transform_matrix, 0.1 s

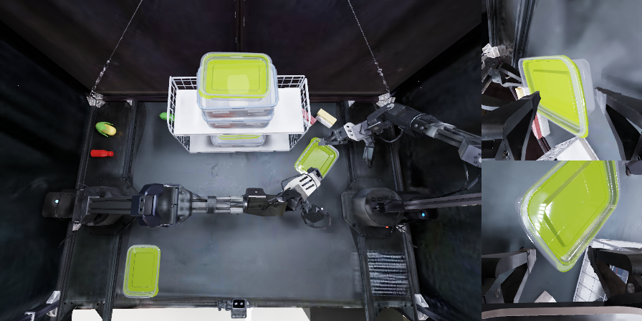R 228 -311 52, -22 65 -73, -24 69 68, 56. L 106 -248 55, 45 -65 -62, -36 50 -79, 60. Camera -3 -3 771, 22 0 -97, 0 -100 0
right matrix: -0.945 -0.236 -0.225 0.228 -0.326 0.691 0.646 -0.311 0.003 0.684 -0.730 0.052; gripper: 0.056
left matrix: -0.815 -0.363 0.451 0.106 -0.579 0.497 -0.647 -0.248 0.011 -0.788 -0.615 0.055; gripper: 0.060

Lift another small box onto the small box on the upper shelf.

right matrix: -0.939 -0.248 -0.240 0.214 -0.345 0.686 0.641 -0.303 0.005 0.684 -0.729 0.052
left matrix: -0.806 -0.369 0.463 0.127 -0.592 0.484 -0.644 -0.250 0.014 -0.794 -0.608 0.061; gripper: 0.059
